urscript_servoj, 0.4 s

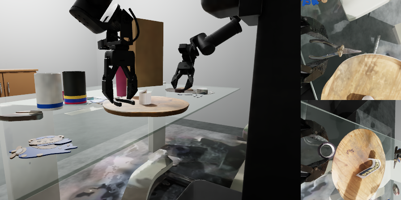R joints 12 -49 24 -93 8 -9 56, 220 -202 58, -6 63 -77, 100 9 -1, 49. L joints 3 48 -23 -112 95 76 55, 209 262 68, 1 1 -100, -35 -94 -1, 54. Camera -242 757 193, 55 -82 -18, -83 -56 0
servoj([0.2109, -0.8616, 0.4241, -1.6293, 0.1370, -0.1596, 0.9701]) # right
rq_move(122) # right
servoj([0.0555, 0.8363, -0.3944, -1.9475, 1.6498, 1.3301, 0.9667]) # left
rq_move(110) # left

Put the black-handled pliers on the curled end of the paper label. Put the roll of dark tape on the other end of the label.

servoj([0.0635, -0.7540, 0.5471, -1.6639, 0.2416, -0.0816, 1.0731]) # right
rq_move(165) # right
servoj([0.0150, 0.8205, -0.4780, -1.9350, 1.8155, 1.1997, 1.1407]) # left
rq_move(161) # left
